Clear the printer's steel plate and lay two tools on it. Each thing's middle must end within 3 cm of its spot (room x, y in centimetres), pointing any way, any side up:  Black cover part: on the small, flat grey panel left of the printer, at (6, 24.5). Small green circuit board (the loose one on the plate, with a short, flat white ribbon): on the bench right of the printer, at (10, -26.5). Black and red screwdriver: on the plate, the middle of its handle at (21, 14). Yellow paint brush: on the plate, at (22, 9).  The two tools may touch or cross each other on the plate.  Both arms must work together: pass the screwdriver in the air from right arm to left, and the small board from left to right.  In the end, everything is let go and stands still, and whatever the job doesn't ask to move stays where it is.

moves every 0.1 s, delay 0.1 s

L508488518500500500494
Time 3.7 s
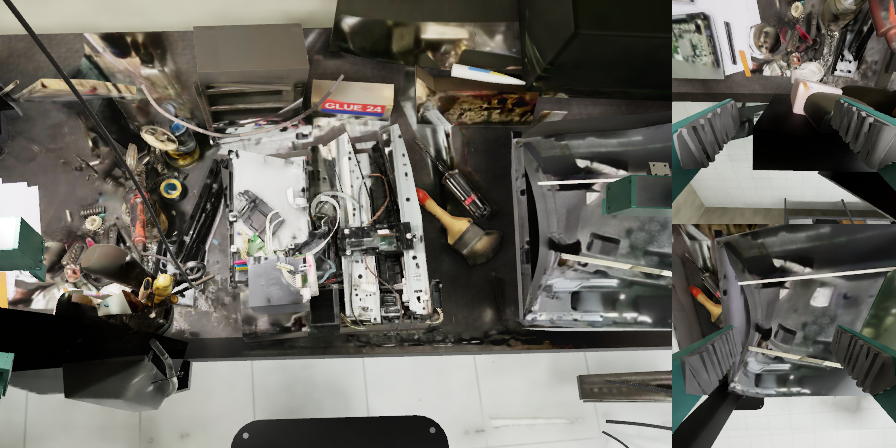C570 R613771354498597526600503496080e633748292 L382767329499600500600501503080e368744292

R497502498 L518474537500500500494
R497502498 L520469543501500499492
R498501499 L521469543501500499494e507464537
L521469543501500500493e505461535
L520469542501501500495
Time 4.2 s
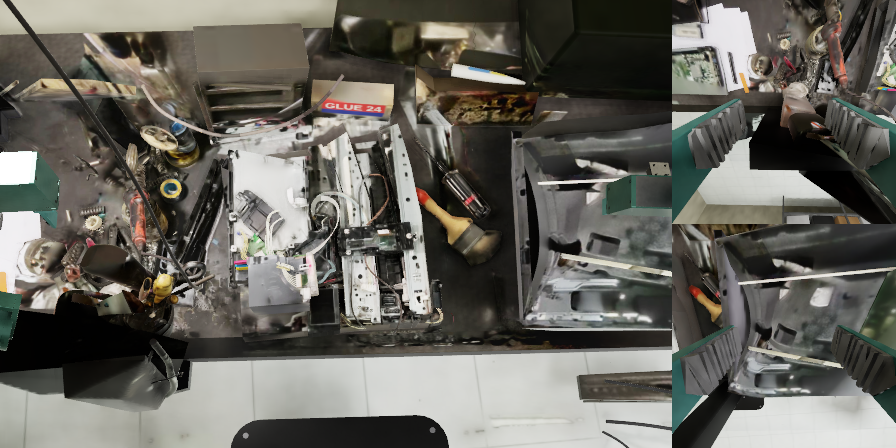C570 R613771354498597526600503496080e633748292 L390754348500600499600500503068e373732308

L513481524
L506494506
L503499500
L502499500
L503499500
L503499500
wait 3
L504501501e501500500
L513504504e504499501
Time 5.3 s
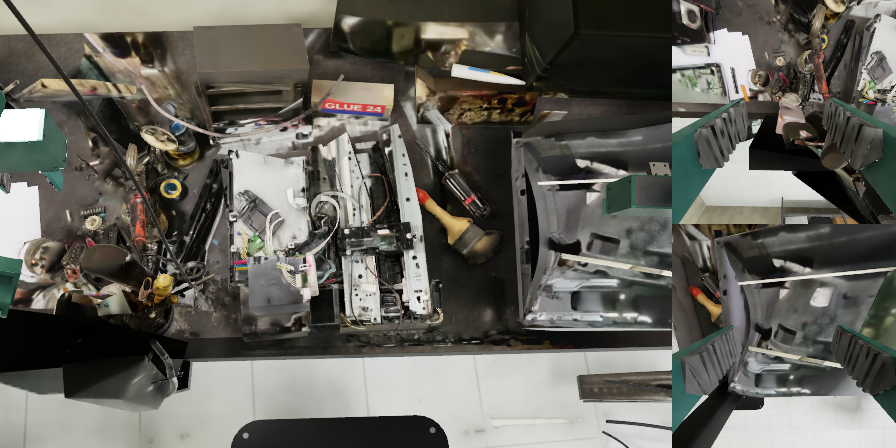C570 R613771354498597526600503496080e633748292 L393748357500600500600500503065e376723315

L525509507499499499500e507497503
L536514508e511496504
L545518508498499500500e514495505
L552523506497497500500e517493506
L557528503497495499500e519494506
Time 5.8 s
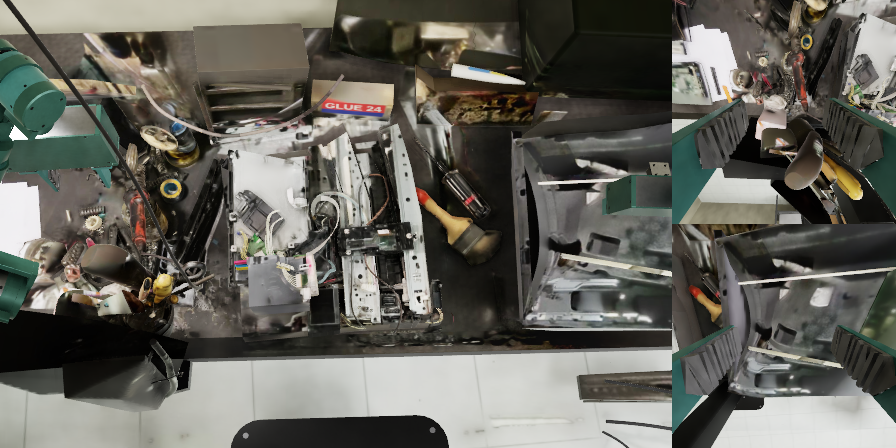C570 R613771354498597526600503496080e633748292 L411756361500600497600500506065e381721317

L558533500497493500500e521493505
L558537497497491501500e523492505
L555539494497489501500e525492505
L551541494498486501500e525492504
L544541496499484501500e525491503
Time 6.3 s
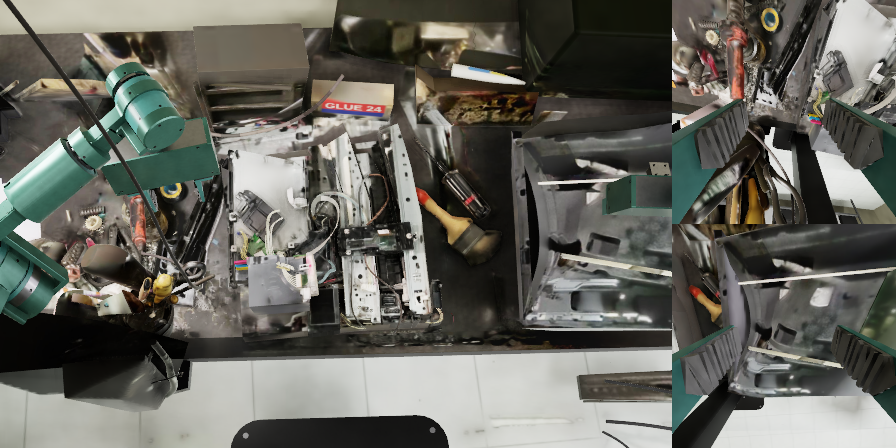C570 R613771354498597526600503496080e633748292 L441776361501600492597502525065e393717320

L537539498500483501500e525491502
L532536502501482501500e525492501
L526533507503482501500e525492500
L520528511505482501500e522492500
L516523513505484501500e520493499
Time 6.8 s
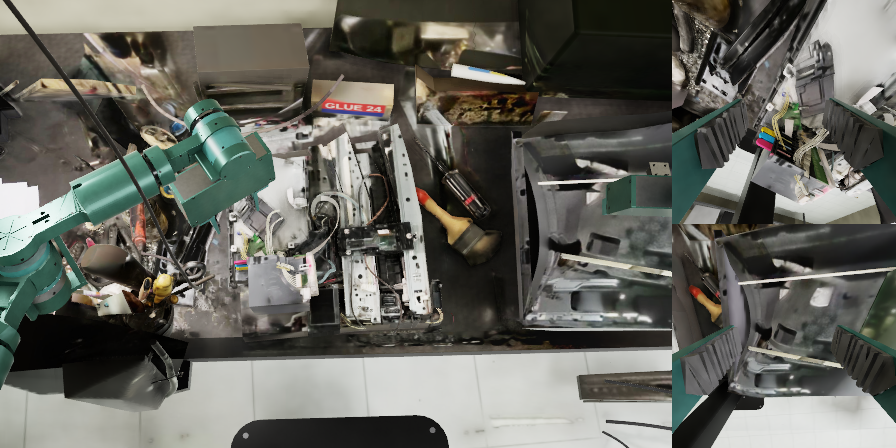C570 R613771354498597526600503496080e633748292 L459796362501600494582502557065e406713321

L512518515505486500500e518494499
L509512514505488499500e512496499
L506508511504492499500e509498499
L503504507502496500500e506498499
L501501502e503499500
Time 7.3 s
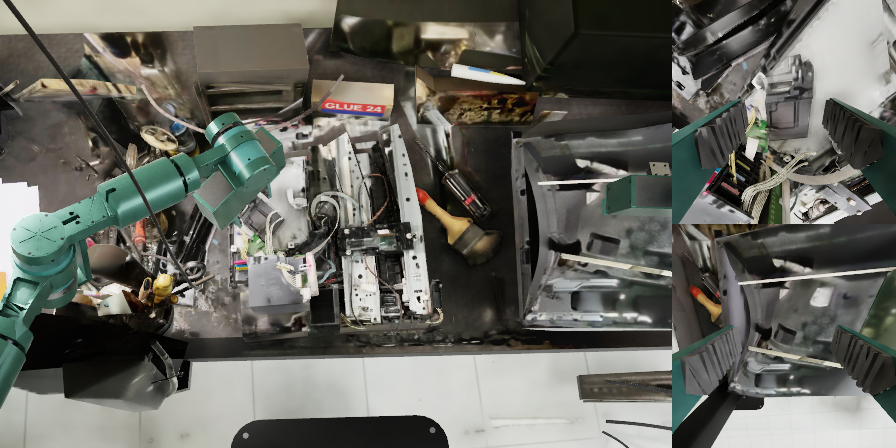C570 R613771354498597526600503496080e633748292 L463804369501600503568497573065e413711321

hold
hold
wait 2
L502505500e502503498
L504513499500499500500e508507495
L504514497e508508494
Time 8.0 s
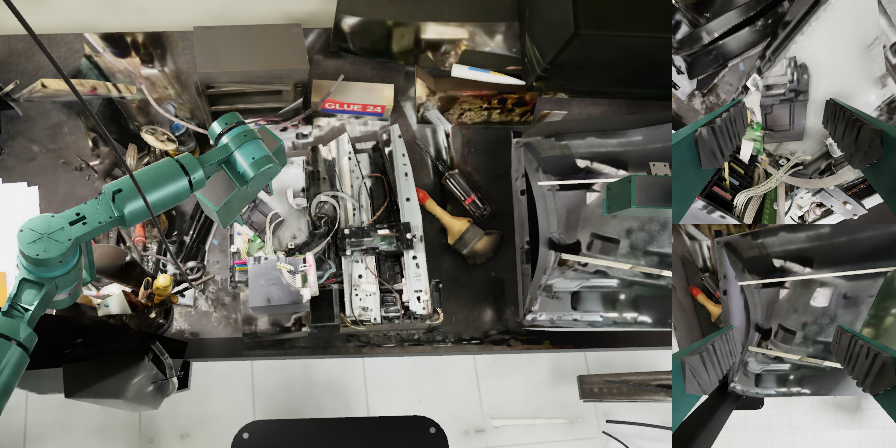C570 R613771354498597526600503496080e633748292 L464805370501600503567497574065e416711320

L502507498e502504497
hold
hold
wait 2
L500501500
L500502500
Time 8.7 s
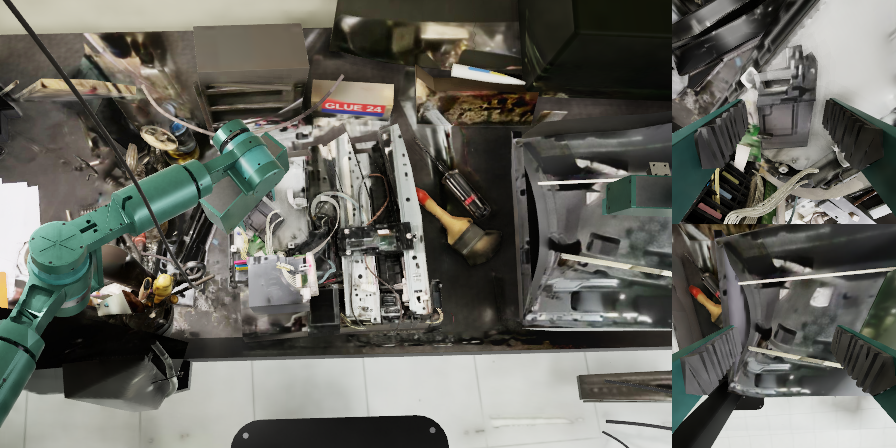C570 R613771354498597526600503496080e633748292 L465808369501600503566497575065e418713319

L500502500
L500502500
L500502500
L500502500
L499503500
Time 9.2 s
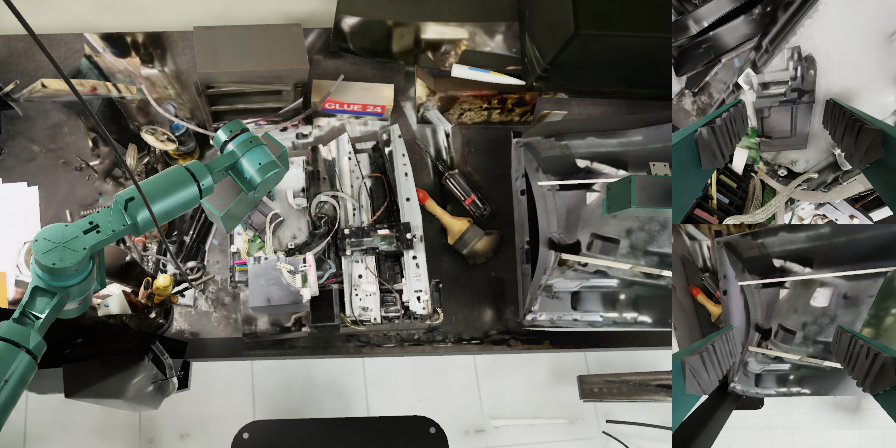C570 R613771354498597526600503496080e633748292 L465809369501600503566497575065e419713318

L499503500
L500502500
L500502500
L500502500
L500503500
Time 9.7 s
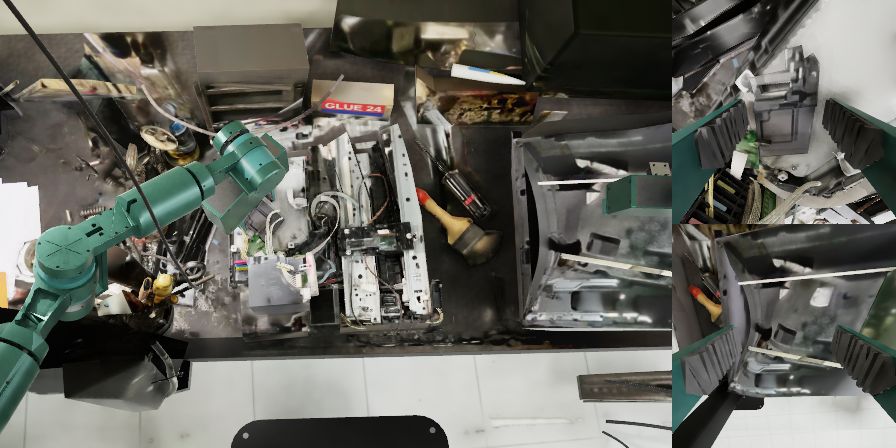C570 R613771354498597526600503496080e633748292 L465810369501600503566497575065e420714318

hold
hold
L500502500
L500503500
L500502500
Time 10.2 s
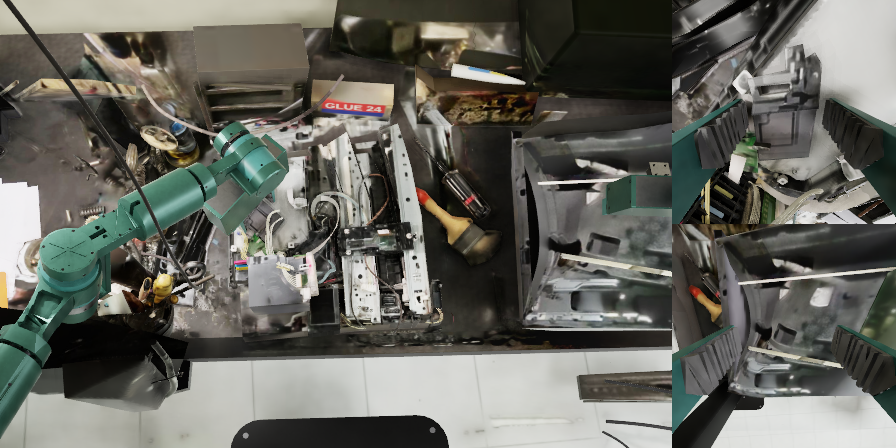C570 R613771354498597526600503496080e633748292 L465811369501600503566497575065e421714317

L500502500
L500500500
L500500500
L499500499
hold
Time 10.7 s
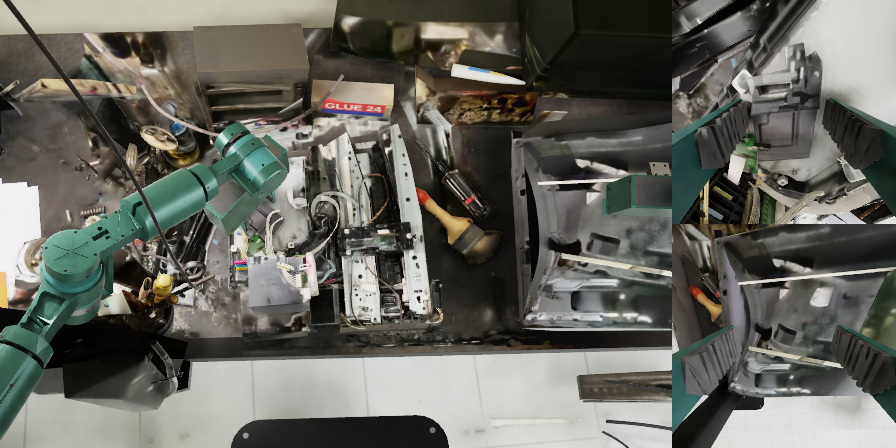C570 R613771354498597526600503496080e633748292 L465812369501600503567497574065e421714317

L500499500
hold
hold
hold
L500500500500500500460
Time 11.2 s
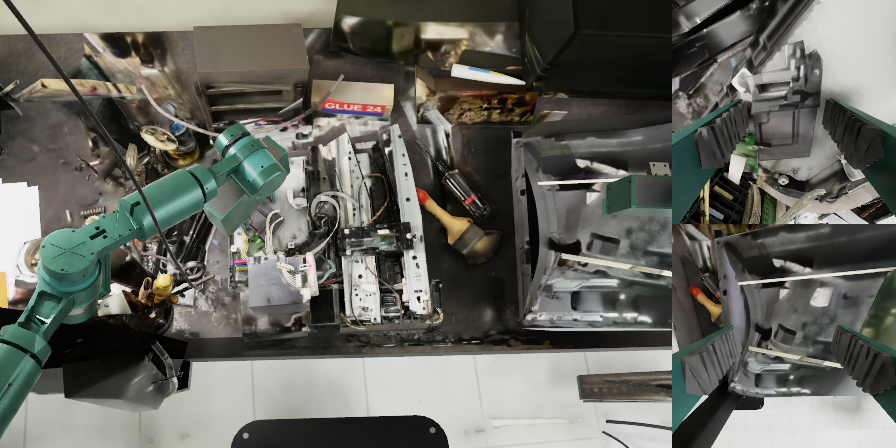C570 R613771354498597526600503496080e633748292 L465812369501600504567497574065e421714317

L500500500500500500460
L500500500500500500460
L500500500500500500460
L500500500500500500460
L500500500500500500460
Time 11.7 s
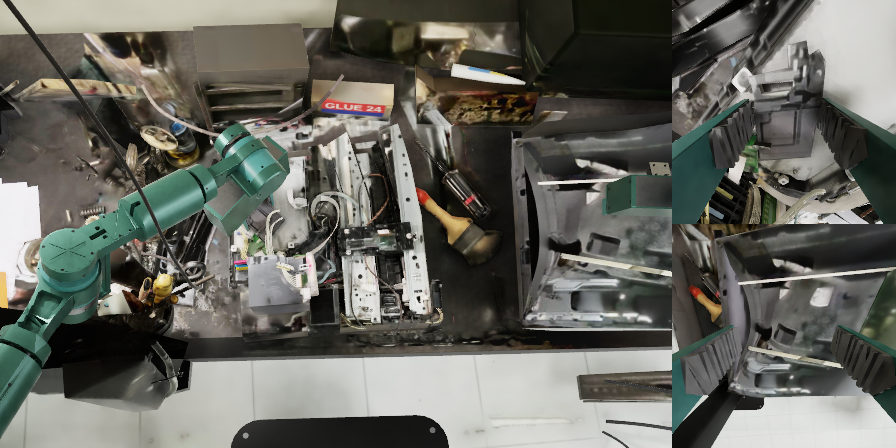C570 R613771354498597526600503496080e633748292 L465812369501600503567497574053e420714317

L504499505502500498490
L508497509504500497490
L507497509503500497490
L504487505
L502476502
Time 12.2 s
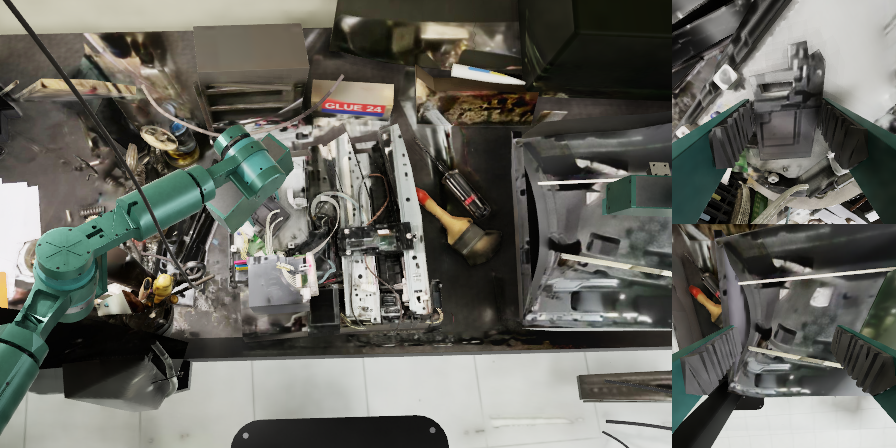C570 R613771354498597526600503496080e633748292 L467810371504600507567492574053e417714318

L485472494500509501490
L467473487499517501490
L461473486499518501490
L460473486499517501490
L461473485499518501490
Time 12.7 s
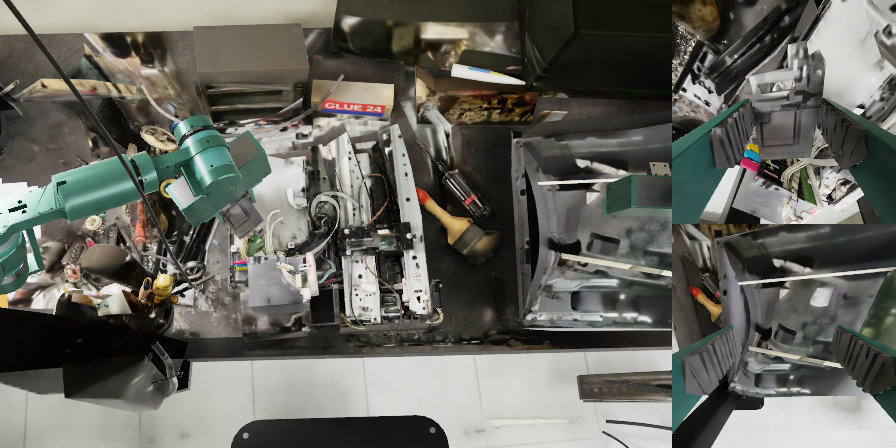C570 R613771354498597526600503496080e633748292 L456796365505600504582494556053e397707325

L462473485499518501490
L478485492500532501490
L494496500502547501490
L500499501502550501490
L500500500502550501490
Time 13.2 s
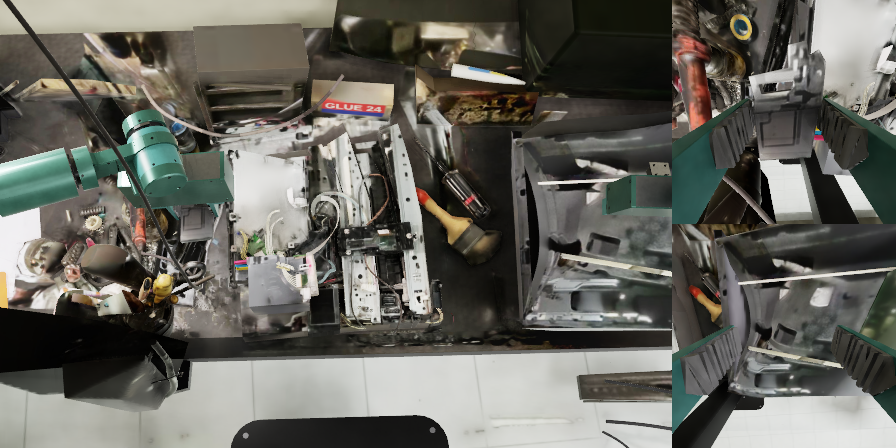C570 R613771354498597526600503496080e633748292 L444787361504600502600496494053e381701326

L500500500501527501490
L500500500500504500490
hold
hold
L498503499500502501490e502501500
L496513494498507504490e507504500
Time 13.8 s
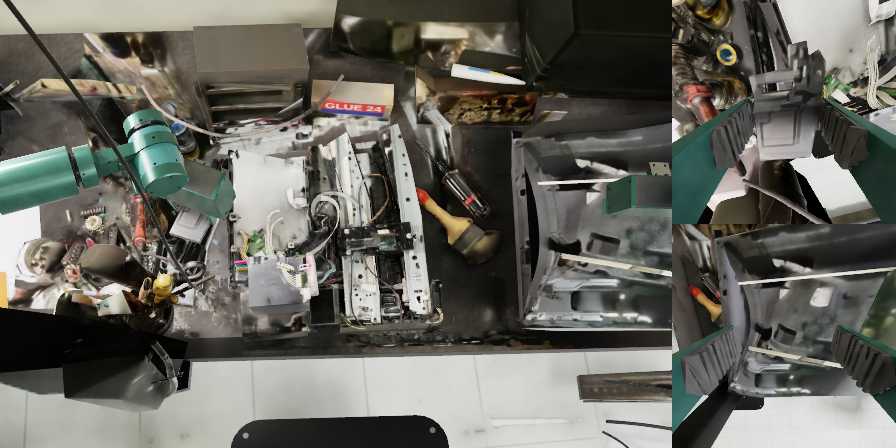C570 R613771354498597526600503496080e633748292 L444787361504600502592497461053e382701326

L493523489496513506490e514507500
L490530485494517507490e516509499
L487533483493519508490e519511498
L487531482493520508490e520511497
L489527484493518507490e519510497
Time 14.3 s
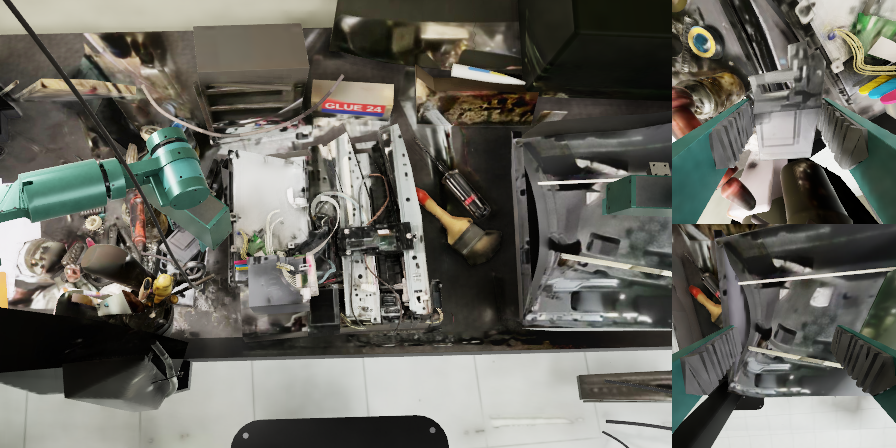C570 R613771354498597526600503496080e633748292 L439801354492599493576502435053e389704326

L491520488494514505490e515509497
L494512492496509503490e508505498
L498505497499503501490e503502499
hold
hold
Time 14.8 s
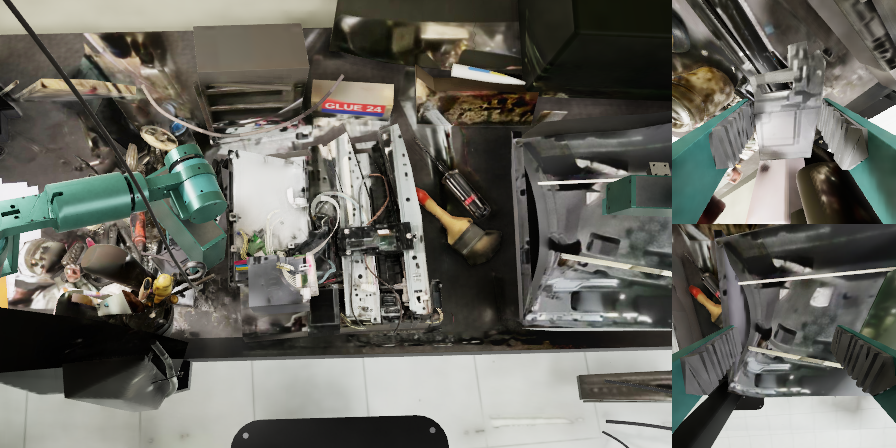C570 R613771354498597526600503496080e633748292 L436809350483598488563501423053e395708324

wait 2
L498509498499503501490e506505498
L494528493496509504490e518517492
L492541488495513505490e526526486
L494532488496511504490e520521488
L497514494498505502490e509509494
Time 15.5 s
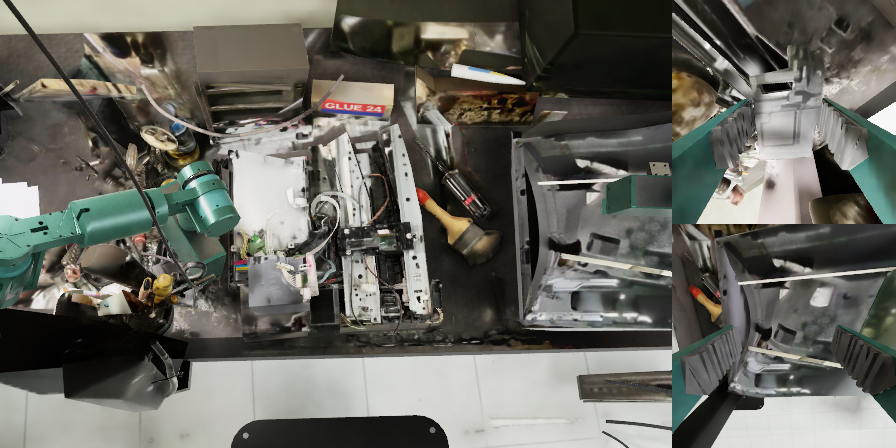C570 R613771354498597526600503496080e633748292 L433821346476596485552500415053e401714322

L500502499
hold
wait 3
L500501501
L500502500
L500503500
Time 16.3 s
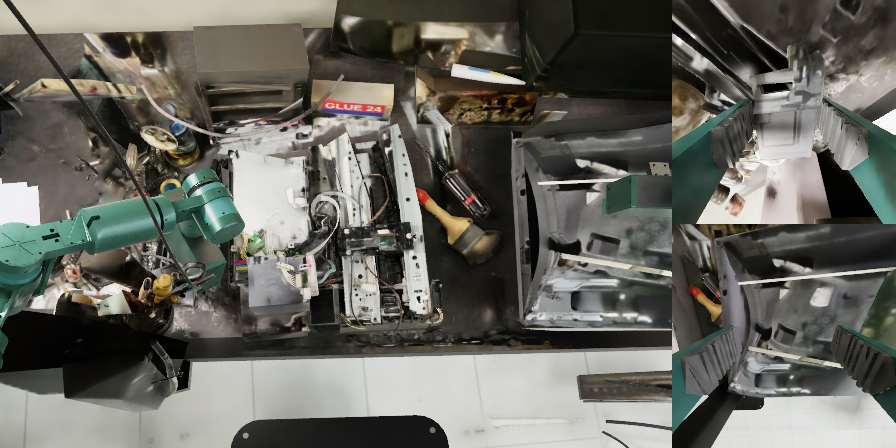C570 R613771354498597526600503496080e633748292 L433823346475596485550500413053e403716320

L500503500
L500502500
L500502500
L501502499
L500503500
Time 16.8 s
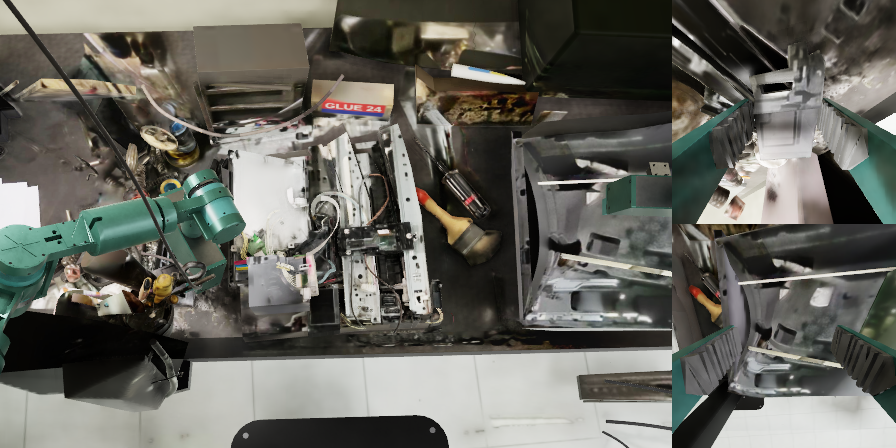C570 R613771354498597526600503496080e633748292 L433824346475596485550500413053e404717320

L500503500
L500502499
L500502500
L500502500
L500500500
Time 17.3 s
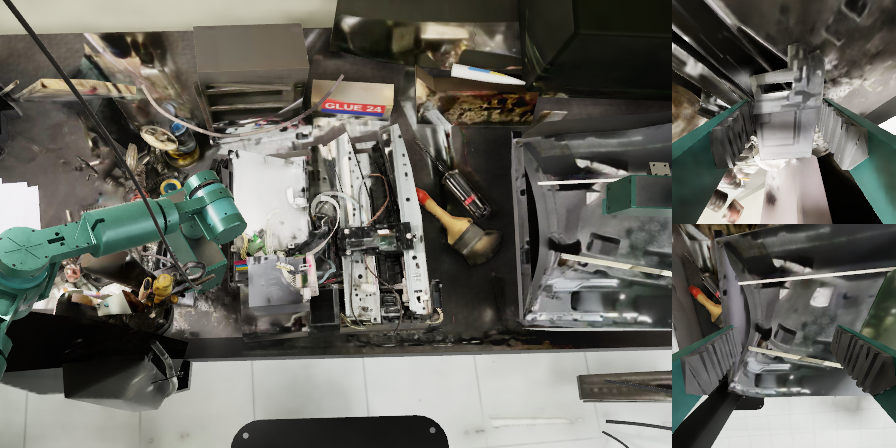C570 R613771354498597526600503496080e633748292 L433825346475596485550499413053e405718319

hold
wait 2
L500501499500500500514
L500501500500500500511
L500500500500500500509
hold
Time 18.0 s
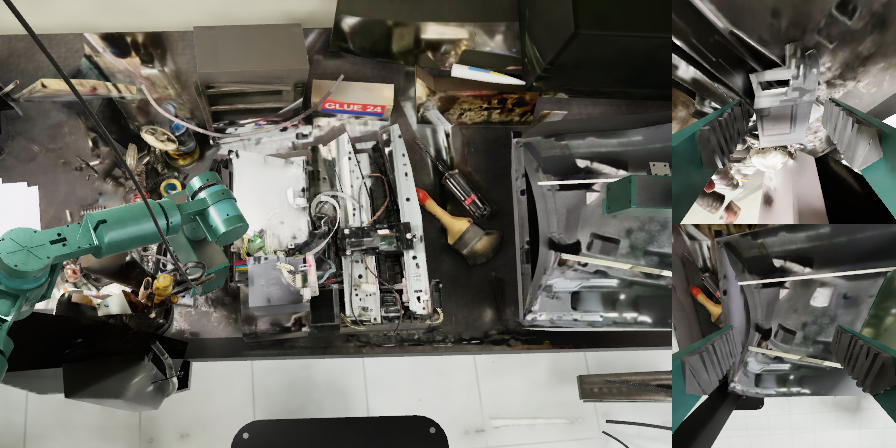C570 R613771354498597526600503496080e633748292 L434825345475596484550499413064e405717319

hold
hold
L506478504
L512455507
L514450518502492501493
L514452525504485502493
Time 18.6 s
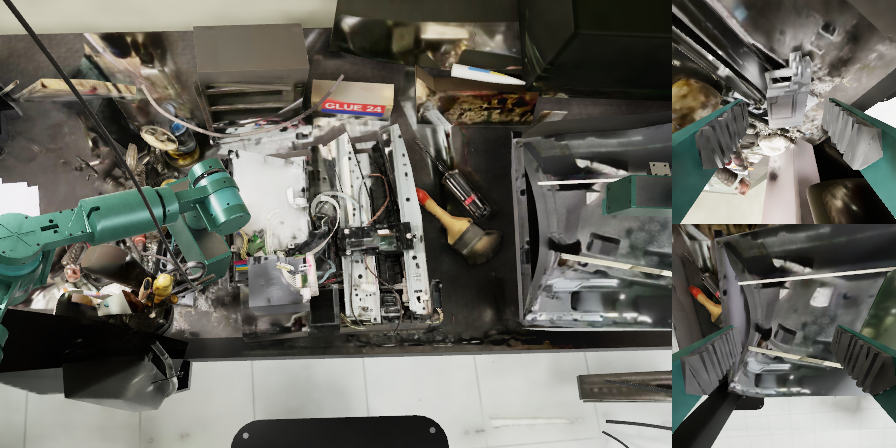C570 R613771354498597526600503496080e633748292 L436814348475596485551500414062e405712322

L515453527505483502490
L515453527505483502492
L509473514508471505494
L504494502512458507500
L500501499512455506500
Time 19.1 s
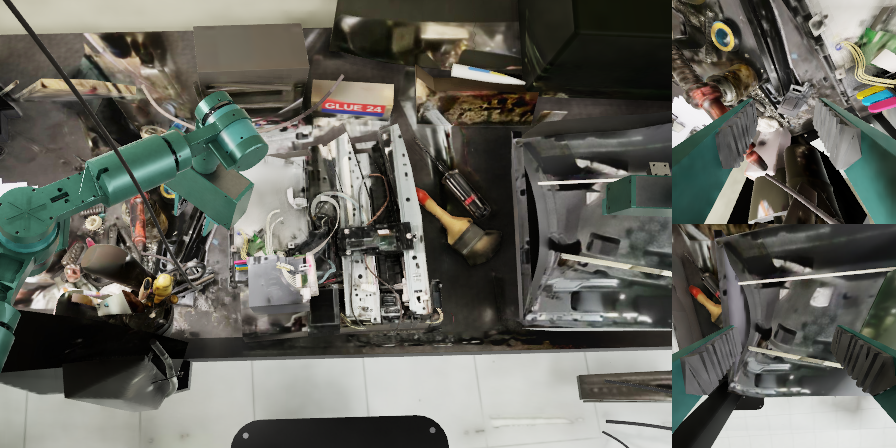C570 R613771354498597526600503496080e633748292 L442793359475596486585514449048e412701325

L500500500512455506500
L500500500512456507495
L500500500512456507495
L500500500512455506495
L500500500512455506500
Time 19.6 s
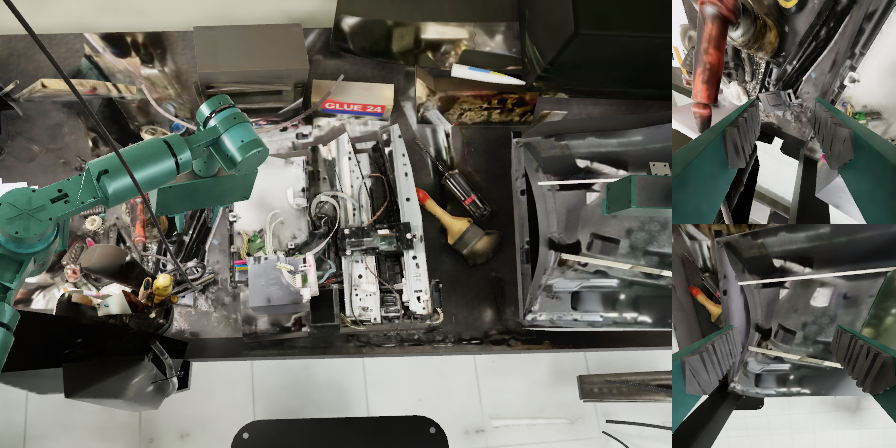C570 R613771354498597526600503496080e633748292 L441794359475596486588529538042e412701325

L500500500506476503500
L500500500501497501500
hold
hold
L507504498499500496500e498501500
L524514494497499486500e492502501
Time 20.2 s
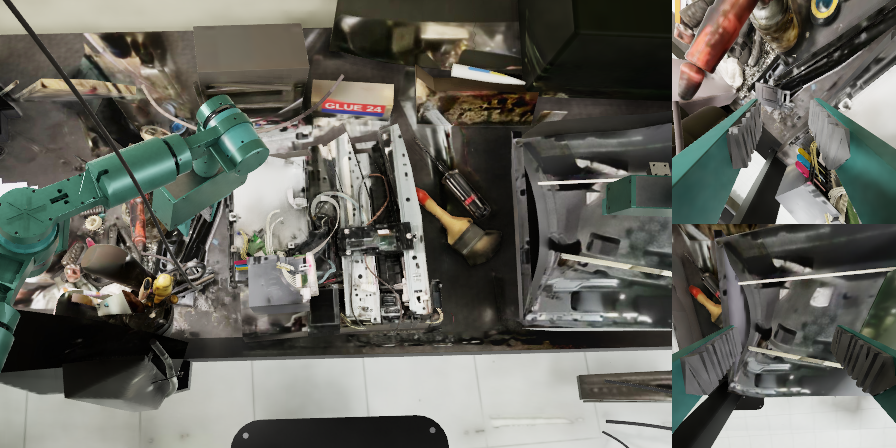C570 R613771354498597526600503496080e633748292 L442794359476596486572528564040e411701325

L541521492496497477500e486504502
L547520493497495474500e484505501
L543513496498494477500e484505501
L527505499499495485500e490503500
L510501500500498494500e496501500
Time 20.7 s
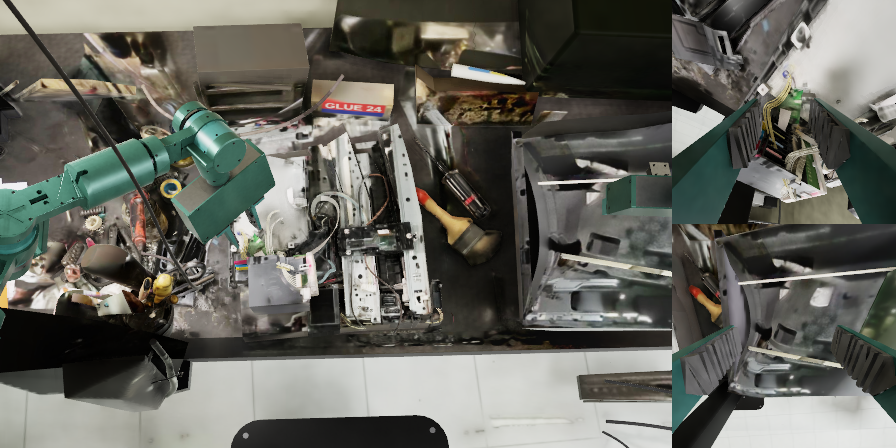C570 R613771354498597526600503496080e633748292 L463802356515597482573501568040e405703326

hold
hold
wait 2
L501503501501499502500e504502499
L503510503505498505500e509505497
L507516505509498507500e511509495
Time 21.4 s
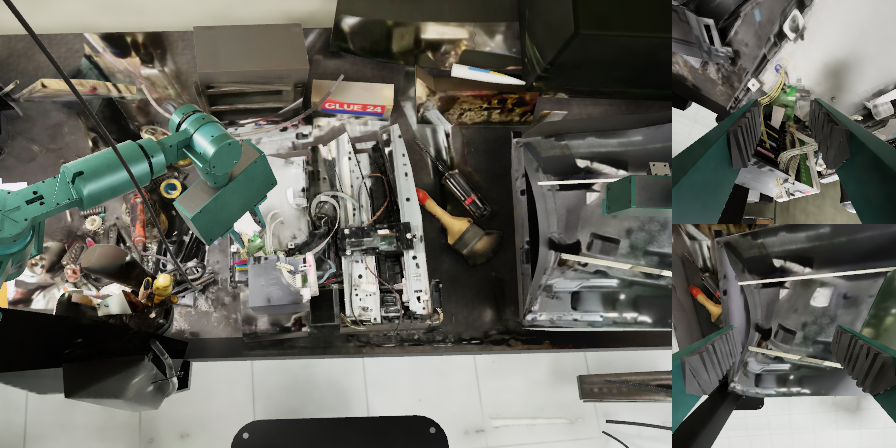C570 R613771354498597526600503496080e633748292 L464804357517597484571499570040e404704325

L512516507512499506500e513511494
L515512506511499504500e512510494
L512507504507500502500e509506496
L505503501503500501500e503502498
hold
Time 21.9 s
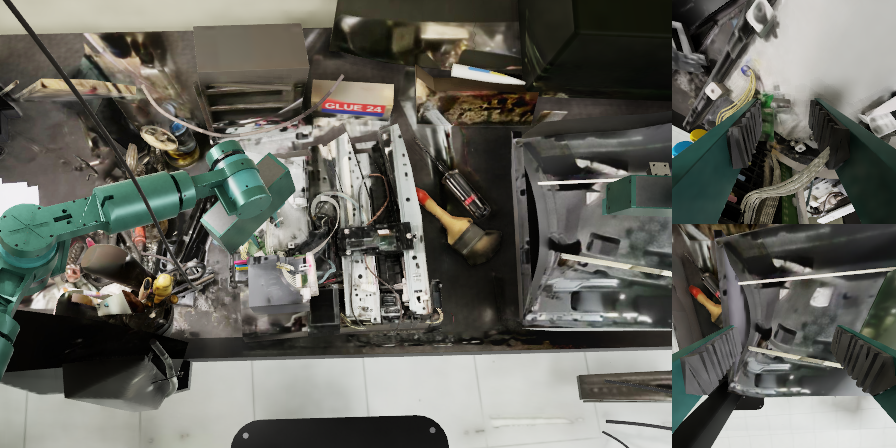C570 R613771354498597526600503496080e633748292 L469810360508600500569494572040e410708323

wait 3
L500501500
L500502500
hold
L500501500
L500502500
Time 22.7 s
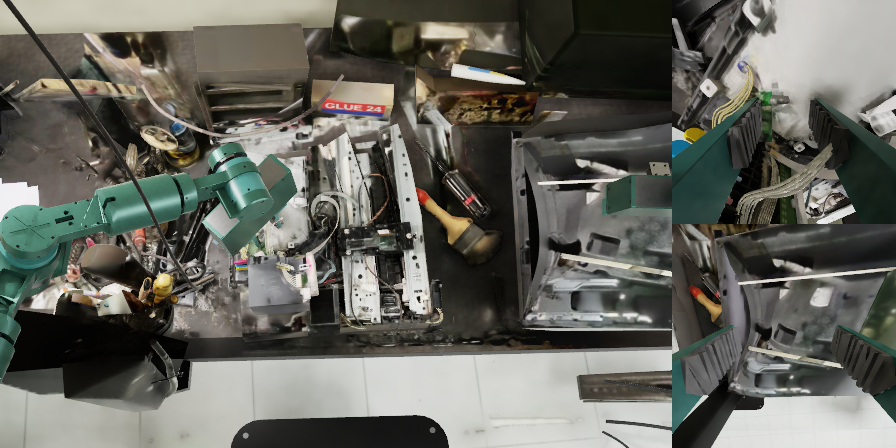C570 R613771354498597526600503496080e633748292 L469810359508600500569494572040e410709323

L500503500
L500502500
L500500500
hold
L500499500
L500498500
hold
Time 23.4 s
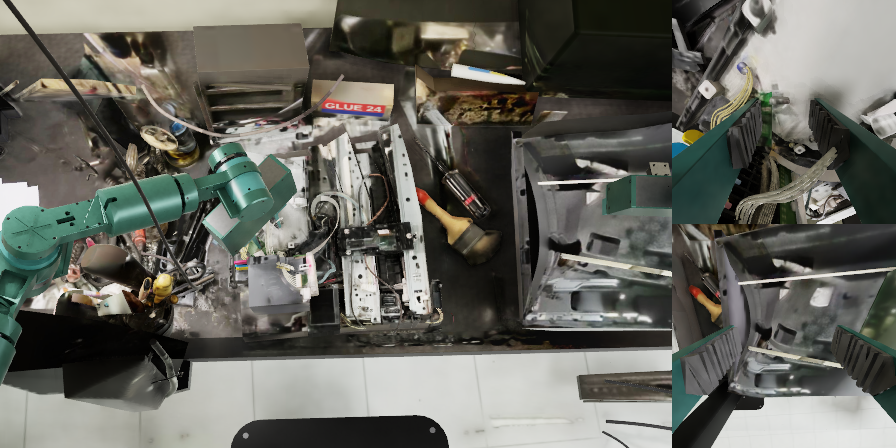C570 R613771354498597526600503496080e633748292 L469811360508600500569494572040e411709323

L500501500
hold
L500500504
L500500508
L500500509
L500500507
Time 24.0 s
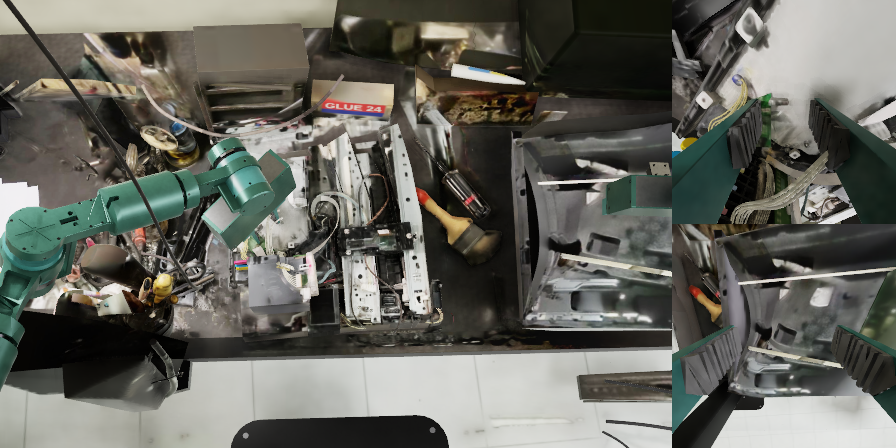C570 R613771354498597526600503496080e633748292 L469810362508600501570494572040e412709322

L501500506
L501500506
L500501505
L500500505
L500500504
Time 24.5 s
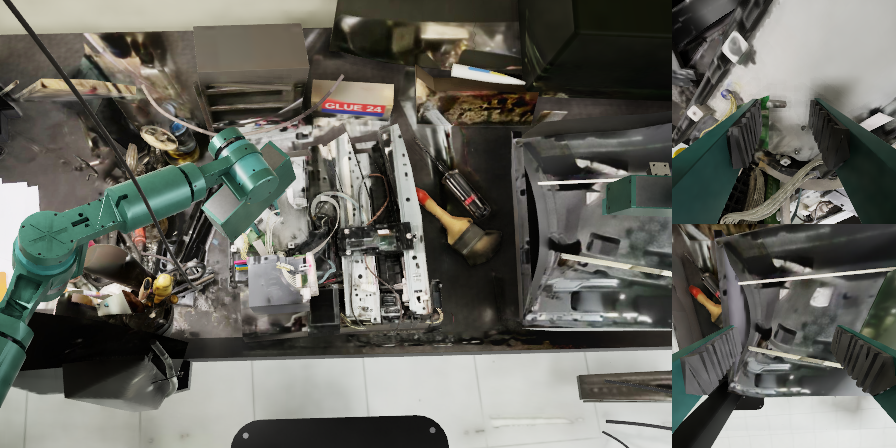C570 R613771354498597526600503496080e633748292 L469811366508600501570494572040e415710321

L500500503
L500500503
hold
hold
L501493500
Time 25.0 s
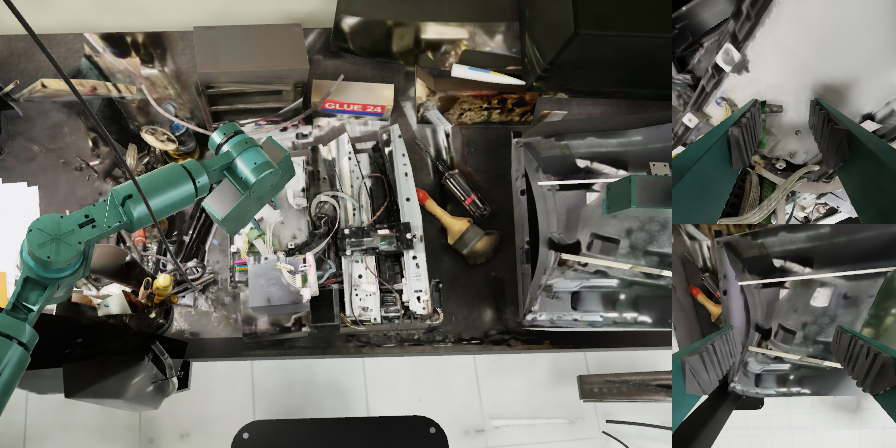C570 R613771354498597526600503496080e633748292 L469811368508600501569493572040e417710321

L501486500
L499491501
L499498501
hold
hold
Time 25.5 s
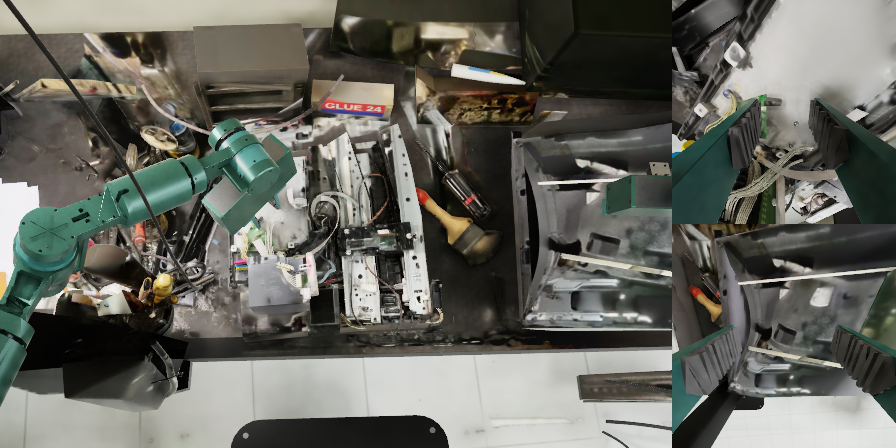C570 R613771354498597526600503496080e633748292 L469807367508600501570494571040e415708322

hold
hold
L494503495497500500500e497501501
L484508484491501498500e489503502
L483508481490501498500e486504502
L491503491495499499500e494502501
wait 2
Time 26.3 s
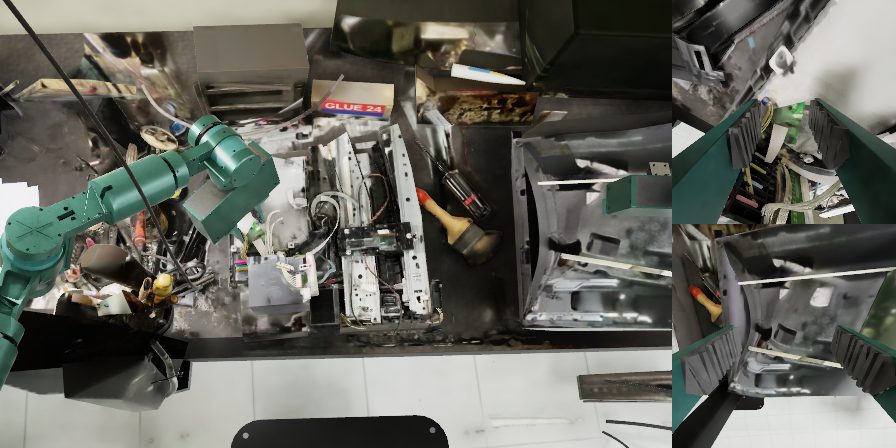C570 R613771354498597526600503496080e633748292 L462810362509599490570500571040e412709322

hold
hold
L503501498500503500500e503500499
L507501494500507500500e506501498
L507501493500507500500e505501498
L503500497500503500500e502500500
